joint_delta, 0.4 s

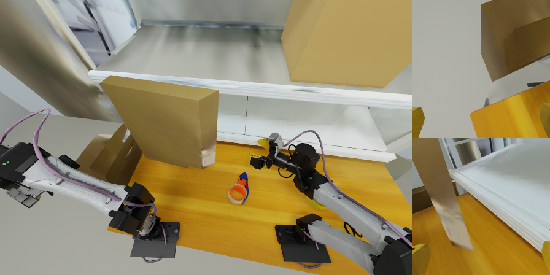R joints 19 56 30 18 -33 2, 281 -115 248, 59 79 -13, 78 -61 -12, 94. L joints 76 75 100 -81 5 11, 85 578 334, 23 51 -83, 89 -45 -3, 94. Camera -108 73 800, 63 3 -78, 3 -100 -2

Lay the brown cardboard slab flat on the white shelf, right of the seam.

R564661502770449530500 L517500500500500500500
